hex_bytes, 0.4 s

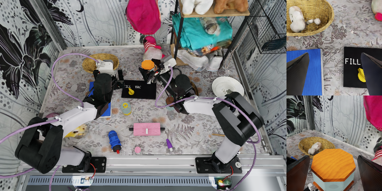R -1 605 515, -63 -27 73, 75 1 66, 75. L -177 694 516, 3 25 97, 100 -1 -3, 81. Camera 852, -3 86 50, 100 3 0

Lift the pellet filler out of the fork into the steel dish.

7FF8067FC7EF7F97F336D800800800800800800195
